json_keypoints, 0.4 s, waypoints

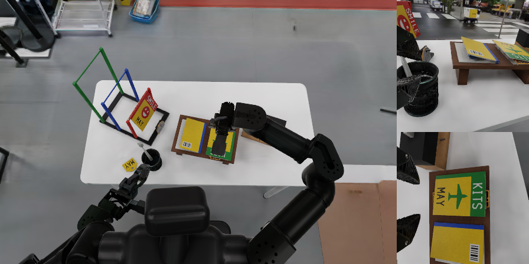R 478 -157 269, 26 -5 -97, 18 98 0, 48. L 326 164 146, 77 -40 -50, -51 7 -86, 25. Camera 35 -48 1315, 37 -1 -93, 2 -100 2
{"right": {"points": [447.4, -151.5, 384.6, 471.8, -190.4, 268.6, 484.3, -123.6, 268.7]}, "left": {"points": [233.1, 212.4, 205.2, 314.1, 165.9, 126.6, 337.0, 162.7, 164.9]}}

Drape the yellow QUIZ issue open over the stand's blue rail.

{"right": {"points": [447.6, -151.6, 385.2, 472.3, -190.7, 269.4, 484.7, -124.3, 269.3]}, "left": {"points": [286.6, 104.9, 198.2, 373.4, 70.7, 119.4, 389.8, 53.7, 157.7]}}
